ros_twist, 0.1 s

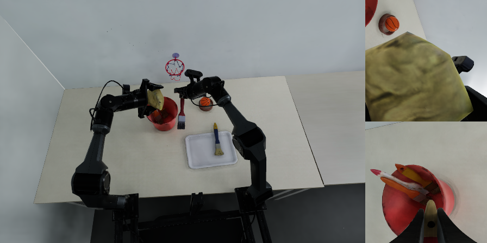R 464 -3 242, 34 51 -79, 15 -86 -49, 12. L 382 106 357, 46 -73 -51, 51 -25 82, 85. Camera -118 12 1071, 47 -1 -88, -5 -100 -2

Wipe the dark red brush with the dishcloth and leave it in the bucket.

right_twist: {linear: {x: 0.084, y: 0.097, z: 0.133}, angular: {x: 0.87, y: -0.38, z: -0.11}}
right_gripper: {position: 0.010}
left_twist: {linear: {x: 0.000, y: 0.000, z: 0.000}, angular: {x: 0.00, y: 0.00, z: 0.00}}
left_gripper: {position: 0.070}
